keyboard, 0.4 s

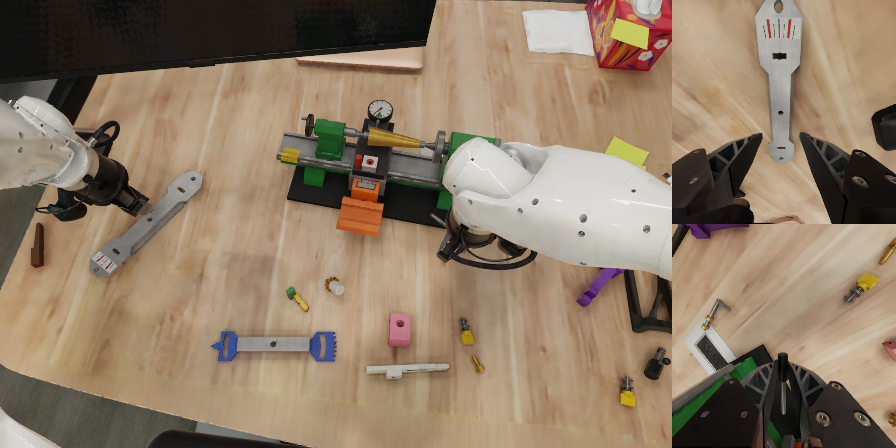R 215 706 354, 14 97 20, -67 24 -70, 11. L -358 724 436, 16 96 21, -80 0 60, 48. Camera 802, 0 88 47, 100 0 0

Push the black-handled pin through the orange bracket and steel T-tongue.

R> a41 r10 w55 i1 q22 l4 x11 L> x1
